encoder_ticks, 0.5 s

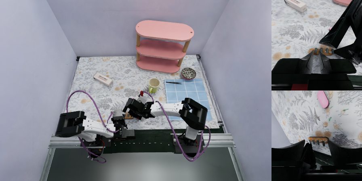R joints 67 101 59 -14 15 84, 181 87 48, 46 40 -79, -24 -81 -54, 88. L joints -88 77 28 -41 -70 -95, 152 142 52, 94 3 -34, 6 -100 8, 18. Camera -177 29 949, 51 1 -86, 0 -100 -1
2807,3195,2724,1893,2220,3006,88,1045,2926,2363,1579,1256,963,18

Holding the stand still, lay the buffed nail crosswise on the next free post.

2805,3176,2725,1883,2229,3004,88,1006,2939,2425,1409,1234,838,18
